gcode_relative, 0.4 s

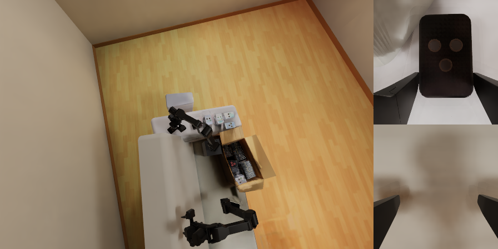R -347 -232 285, -77 2 -64, 3 100 0, 86. L -315 476 52, -34 -23 -91, -52 85 -3, 56. Camera -261 178 1329, 4 23 -97, 99 -16 0

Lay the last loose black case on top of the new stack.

T2 G91 G1 X104.2 Y-4.9 Z9.8 A0.2 B-0.1 C-11.2 S15.4
